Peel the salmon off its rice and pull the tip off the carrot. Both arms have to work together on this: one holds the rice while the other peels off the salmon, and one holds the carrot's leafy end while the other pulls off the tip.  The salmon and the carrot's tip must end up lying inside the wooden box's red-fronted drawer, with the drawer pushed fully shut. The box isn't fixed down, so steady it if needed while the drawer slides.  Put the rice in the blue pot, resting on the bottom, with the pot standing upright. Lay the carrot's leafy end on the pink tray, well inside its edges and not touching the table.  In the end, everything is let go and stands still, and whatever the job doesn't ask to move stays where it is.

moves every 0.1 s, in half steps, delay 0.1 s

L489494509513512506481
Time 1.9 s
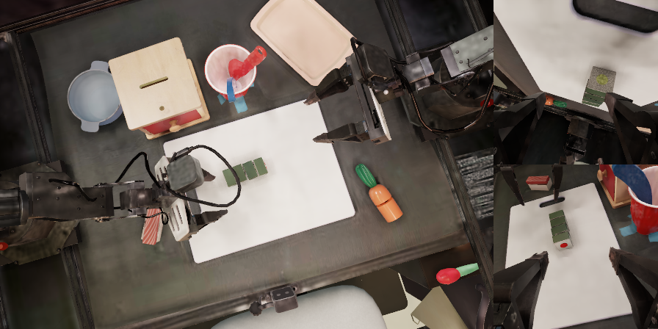C583 R524638287415547475482518597068 L480660254573568507464529589067

L480490517525522512481
L471482526536532518489
L469474530542538520500
L471470533543540522500
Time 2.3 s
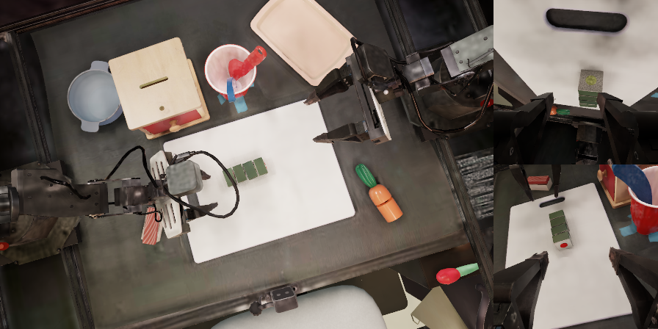C583 R524638287415547475482518597068 L476660257566574508476511596049

L474468536543540524500
L475470538542540526500
L477472539542542526500
L479476539539542529500
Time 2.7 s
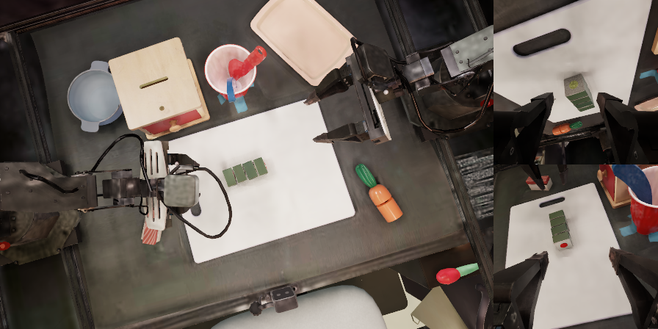C583 R524638287415547475482518597068 L469658262555583512503483599048

L481478540538542531500
L483482541537542535500
L483484539536542537500
L485492541535542543500
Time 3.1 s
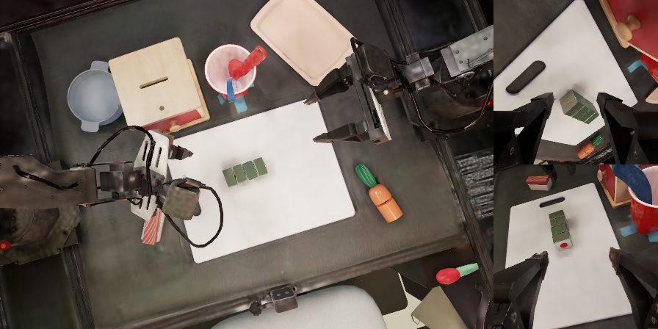C583 R524638287415547475482518597068 L465656268540590519535466587048

L485496541531542546500
L487498542528544549500
L488500542528544551500
L488504542525540554500
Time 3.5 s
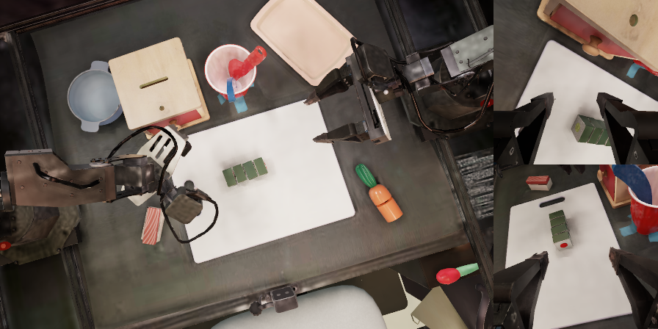C583 R524638287415547475482518597068 L461657275519594528568467566048

L490506543522540555500
L494506538517536552500
L497504535514530547500
L500502527512522535500
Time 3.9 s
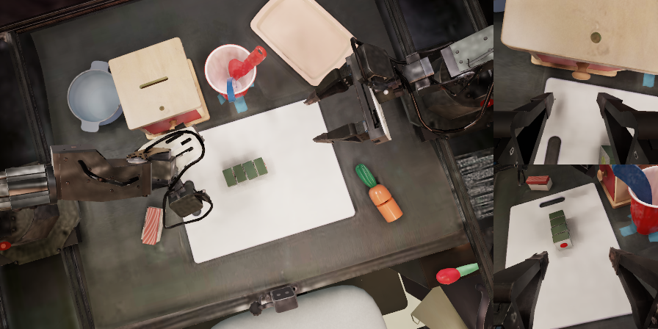C583 R524638287415547475482518597068 L458660282494592538589488544048

L501500521510518528500
L505496510505512516500
L508492502503506505500
L509490499
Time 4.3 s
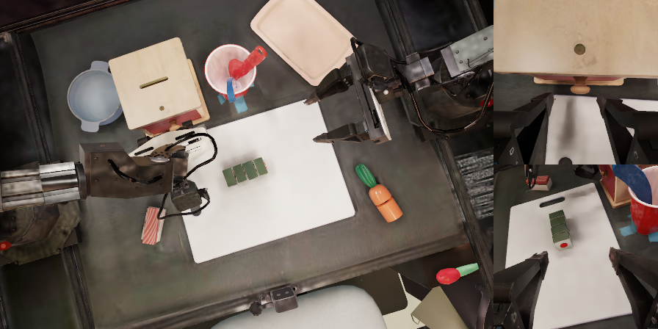C583 R524638287415547475482518597068 L456662286483589542594501535048

L509490497
L509490497
L511490497
L511490497
L509490499
L509490499
L509490499
L511490497
L509490499
L507492498
L507492498
L507492498
L507492498
L507492498
L507492498
L506494500
L504496499
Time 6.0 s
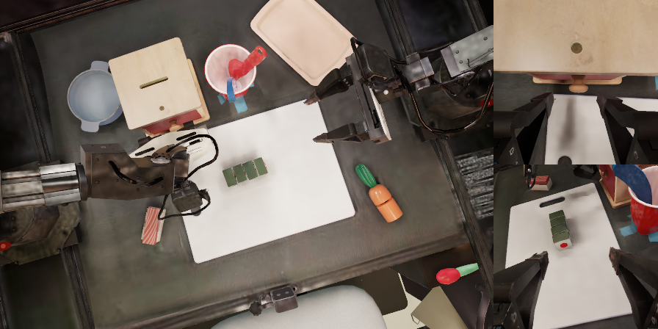C583 R524638287415547475482518597068 L457661285484589543594501534048

L502496501
L502496501
L502496501
hold
L502496501
L502496501
hold
L499510510
L496522520
L490528524
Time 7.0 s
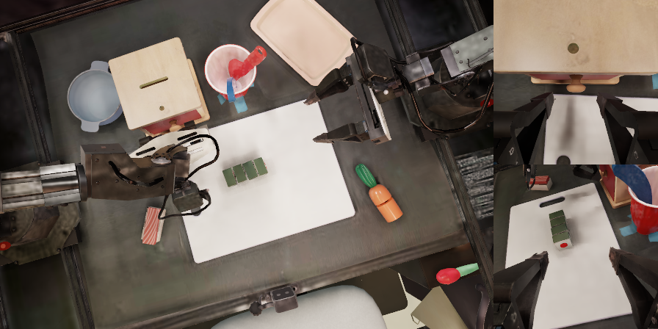C583 R524638287415547475482518597068 L458661286485589543594499533048

L481534525
L480528517498498506460
L482522509500498506460
L484518503500498506466
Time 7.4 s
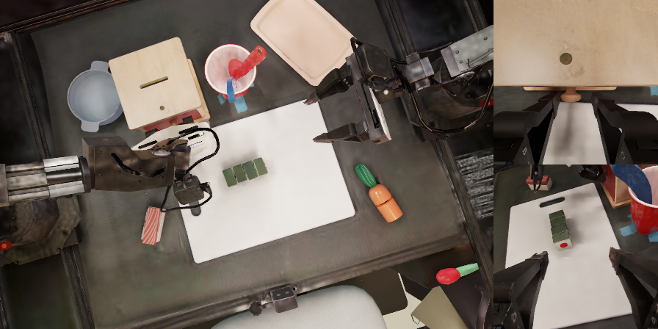C583 R524638287415547475482518597068 L458663289487589544594498533028

L484516503498498506480
L484516503498498506480
L484516503498498506480
L491516482
L498518461
L506516441
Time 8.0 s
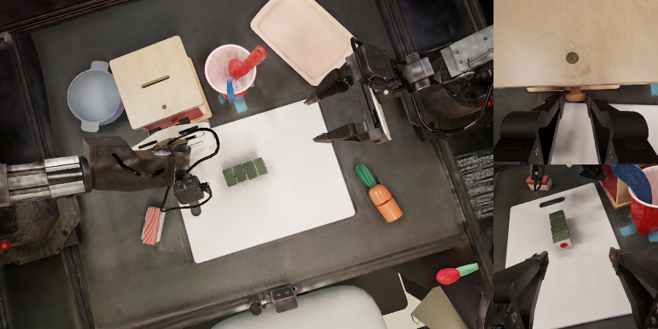C583 R524638287415547475482518597068 L459663288486589544594498533021

L513514426
L514514425
L512514424
L511512428
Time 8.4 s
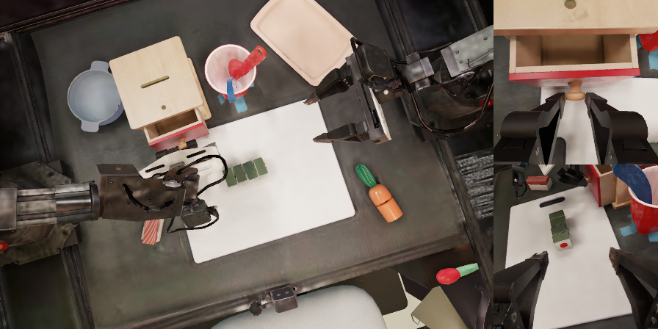C583 R524638287415547475482518597068 L463663277487589544595498532021

L509512432498498506490
L505512447
L503510459
L497512476
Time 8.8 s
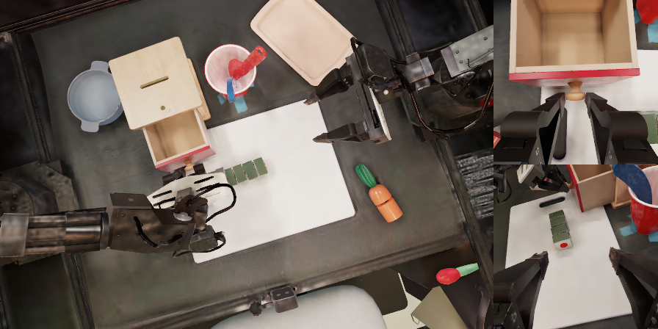C583 R524638287415547475482518597068 L466663267487589544595499532021

L494510487
L491510495
L490510497
L490512497
L490512497
L490512497
L490510497
L490512497
L490510497
L490510497
L490510497
L492510498
L490510497499496504521
L490510497499496502521
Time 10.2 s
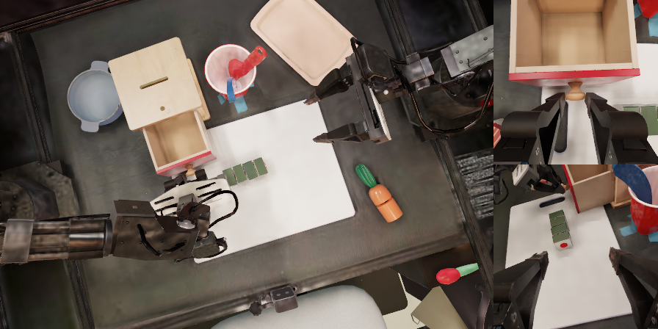C583 R524638287415547475482518597068 L466664265486589544595500532022

L494508500499498502516
L497504501
L495504503
L495504503
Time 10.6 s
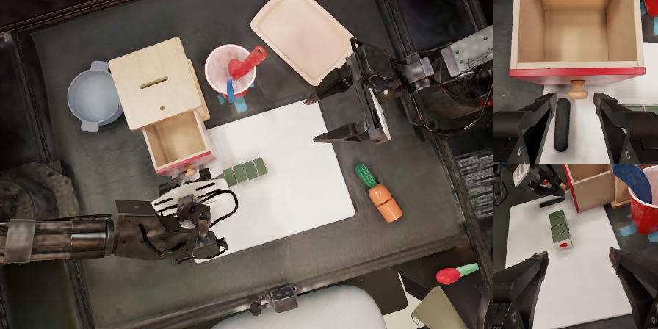C583 R524638287415547475482518597068 L466664264485589543594500534040

L497504503
R491500489488506486480 L501494490499504502522
R480498477478512472480 L507486477497510501522
R467492464467518458489 L510472455492520499512
R462490456463522452500 L513458439489528496500
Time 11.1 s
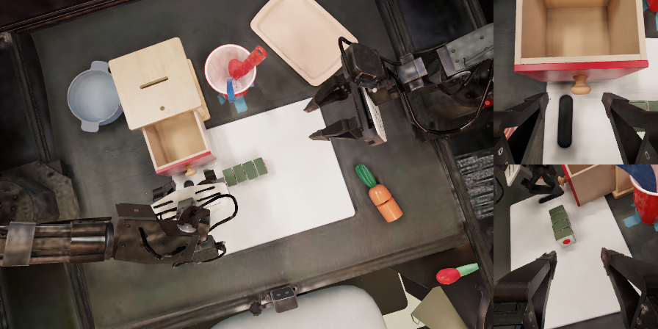C583 R523639286420555475490528595049 L465664261484589542595502531061

R460488455466524449500 L495456431487532494500
R460488454470524448500 L474462431487532496500
R459486451472526449500 L447476435486532498500
R460484449473528447500 L431486440486532498500
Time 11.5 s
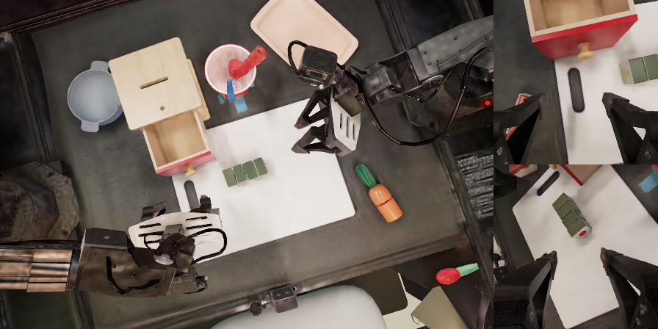C583 R517640279438574474520547586049 L463657249493593537599503513061

R462484450477530448500 L427494445486530498500
R462482450479530449500 L428496449488528498500
R462482450483532448500 L436504456490526499500
R462480450485532449500 L441512462490526499500
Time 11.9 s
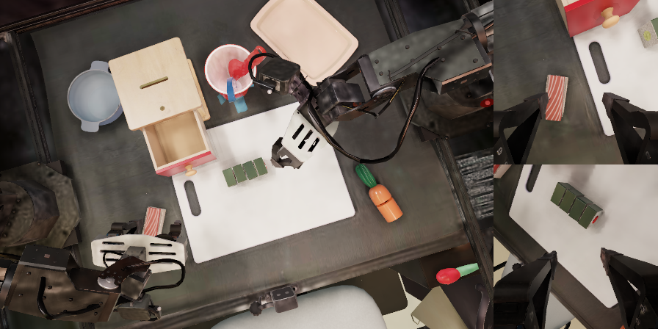C583 R510640272460588473554546570049 L452655239500595530600501495061

R463478450489532450500 L453526470492520499500
R463478450491532451500 L463534478494514500500
R465478451494532454500 L475540488497508501500
R467478452497532457500 L483540494
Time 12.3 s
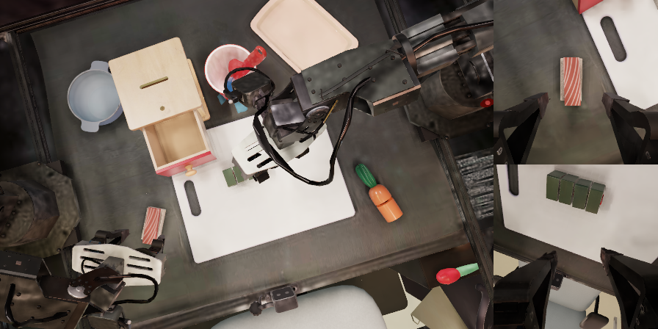C583 R504640265485595474582527551049 L445659233504597525599500484061

R472476455499526464500 L492534499
R476476459502520469500 L492532504
R481476467501514477500 L494524504
R484476472501512484500 L492516504
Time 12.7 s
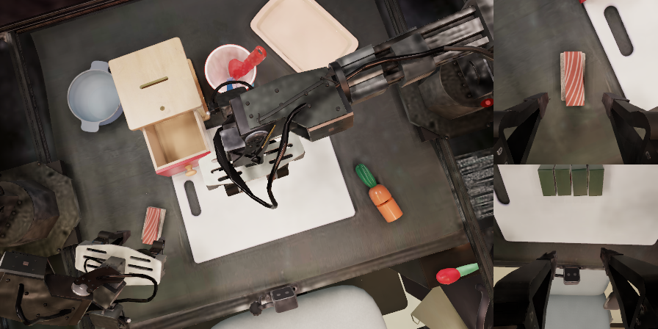C583 R498640259504597476594505534049 L444663232505597524599499483061

R492474480500506494500 L492512506
R498476487 L492510506
R502476488 L492510506
R499476489498498506500 L492510504
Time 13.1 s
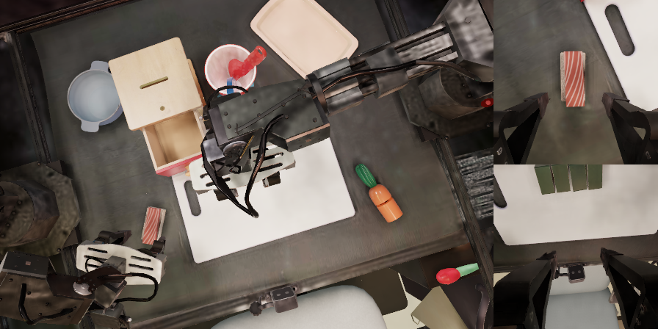C583 R497639258510597476596498529049 L444664233505597524599499483061

R501476490498496506500 L492510504
R501476492496498505500 L495506503
R501476492496498505500 L495506503
R501478492 L497506503
R500478494 L497506503
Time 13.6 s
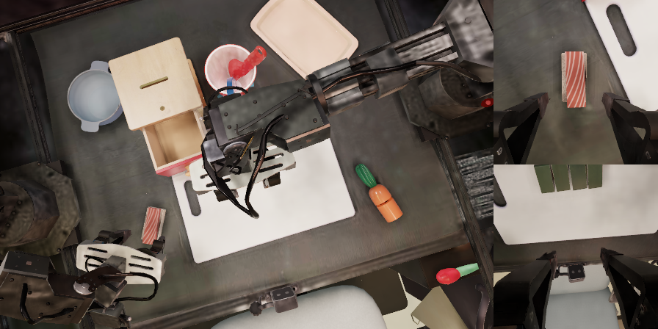C583 R497639257510597476596498529049 L443664233505597524599499483061

R500478494 L495506503
R500478494 L495506503
R500476494 L495506503
R500476494 L495506503
R500476494 L497504503
R500478494 L497502501
R502482494
R501486496
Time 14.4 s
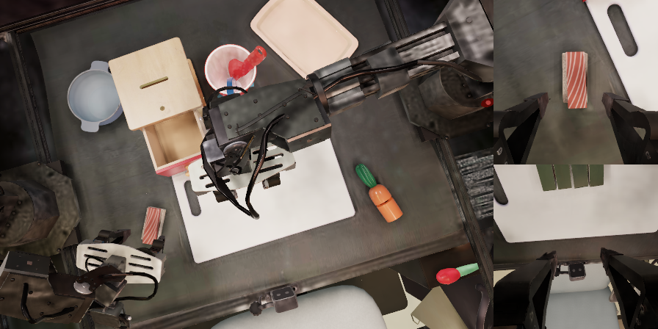C583 R497638257509597476595499530049 L443665233504597524599500483061

R501490498
R501492498
R501492498
R501492498
R501494498
R501494498
R501496498
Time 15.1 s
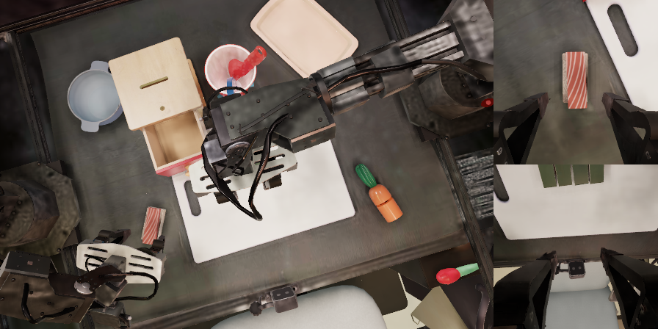C583 R497637256508597475595500530049 L443665233504597525599500483061

hold
hold
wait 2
L500516500
L500530500
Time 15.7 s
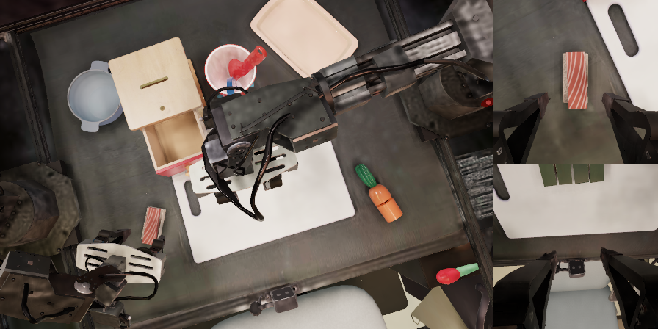C583 R497637256508597475595500530049 L443665233504597525599500483061

L499540502
L502544501
L499536502
L499530502
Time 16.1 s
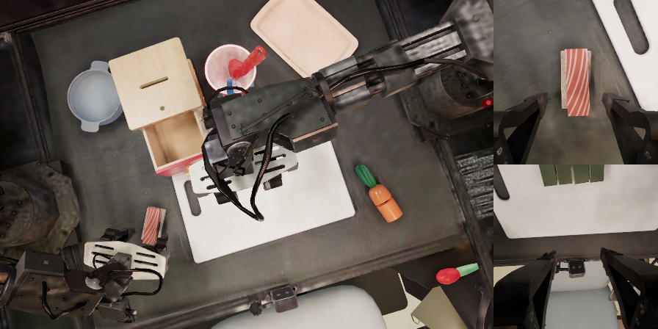C583 R497637256508597475595500530049 L443672233504597525599500483061

L499516502
L501508503
L499502502500500500460
L499500502500500500460
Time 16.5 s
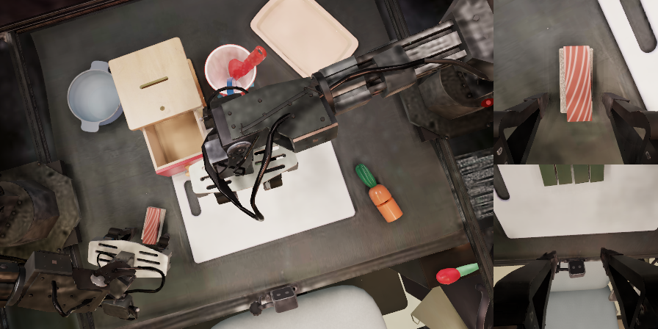C583 R497637256508597475595500530049 L443675233504597525598500483055

L499500502500498500460
L499500502500498500467
L499500502500500500467
L499500502500500500467
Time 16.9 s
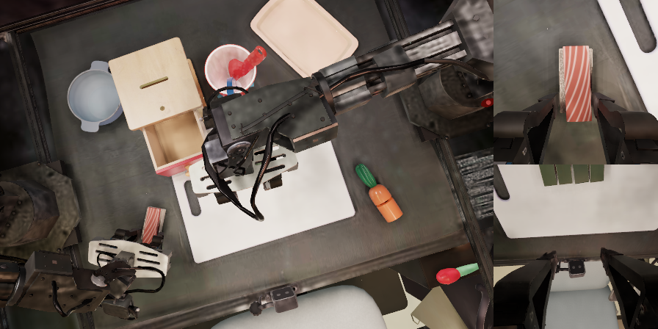C583 R497637256508597475595500530049 L443675233504597525598500482034

L499470502500494500490
L501440503500488500490
L523408501499480497490
L544392500497476495490
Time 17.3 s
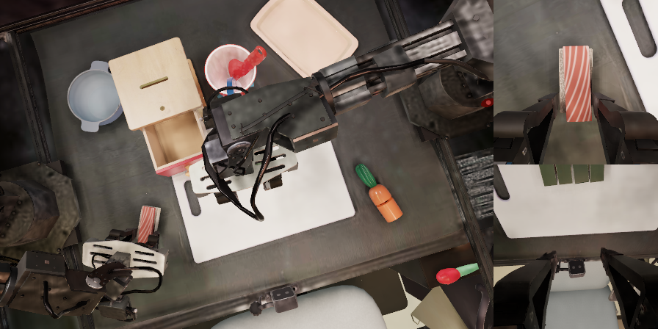C583 R497637256508597475595500530049 L442670233501597526599502487034

L574406505499474497490
L598424510499472497490
R499508497 L627454516499472497490
R497516495 L644474521499472497490
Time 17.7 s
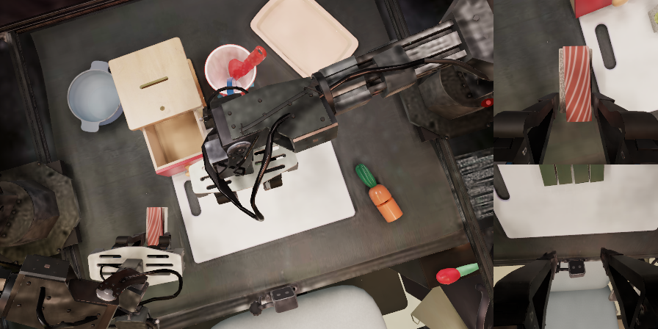C583 R497637256508597475595500530049 L454656234497597526600502503034

R497528491 L649486521499474496490
R498540487 L644488521497474495490
R499546485 L630488519497476495490
R499546485 L620486518497478495490
